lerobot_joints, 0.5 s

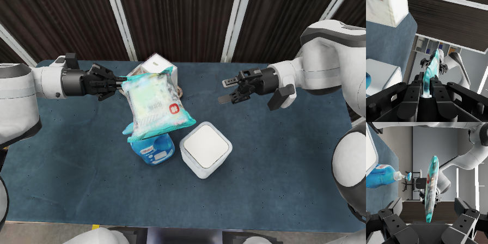R joints -19 19 8 -119 65 72 84, 458 -99 314, -31 95 0, 0 0 100, 85. L joints 31 4 -7 -133 -71 88 -11, 480 194 315, 14 -97 -18, 28 -14 95, 9. Camera 121 -3 892, 39 2 -92, 4 -100 -1
{"right_j1.pos": -19.5, "right_j2.pos": 18.8, "right_j3.pos": 7.6, "right_j4.pos": -119.4, "right_j5.pos": 64.9, "right_j6.pos": 71.7, "right_j7.pos": 83.6, "right_grip.pos": 100, "left_j1.pos": 31.1, "left_j2.pos": 3.6, "left_j3.pos": -7.3, "left_j4.pos": -133.3, "left_j5.pos": -71.2, "left_j6.pos": 87.8, "left_j7.pos": -11.4, "left_grip.pos": 10}

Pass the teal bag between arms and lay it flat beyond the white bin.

{"right_j1.pos": -19.5, "right_j2.pos": 18.8, "right_j3.pos": 7.6, "right_j4.pos": -119.4, "right_j5.pos": 64.8, "right_j6.pos": 71.7, "right_j7.pos": 83.5, "right_grip.pos": 100, "left_j1.pos": 29.4, "left_j2.pos": -2.7, "left_j3.pos": -8.8, "left_j4.pos": -140.6, "left_j5.pos": -75.5, "left_j6.pos": 92.0, "left_j7.pos": -10.5, "left_grip.pos": 0}
